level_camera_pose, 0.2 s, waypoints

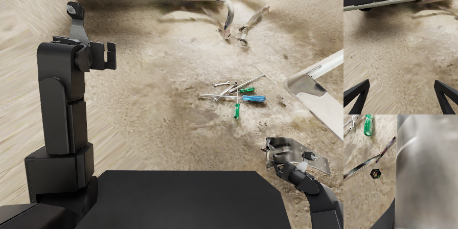R 447 678 138, -16 72 67, 86 44 -27, 6. L -227 306 386, -6 55 83, 99 13 -2, 99. Base. Camera 755, 0 87 49, 100 0 0
R612670284484572567586544473006 L443576346494555583599513498099 B500500500

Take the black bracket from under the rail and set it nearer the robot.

R612669284484572567586544473000 L443577347494555583599514498099 B494508500
